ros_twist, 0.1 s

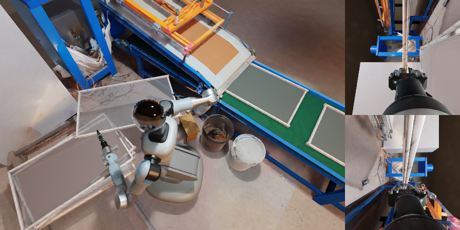R 15 -619 550, 89 -45 -3, 2 -2 100, 19. L 581 -110 555, 69 -72 -2, -1 2 -100, 27. Camera -175 440 1947, 10 -51 -85, -98 -18 0

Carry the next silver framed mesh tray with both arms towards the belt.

right_twist: {linear: {x: -0.207, y: -0.089, z: -0.005}, angular: {x: 0.00, y: 0.03, z: -0.35}}
right_gripper: {position: 0.000}
left_twist: {linear: {x: -0.074, y: -0.254, z: 0.002}, angular: {x: 0.05, y: 0.02, z: -0.21}}
left_gripper: {position: 0.000}
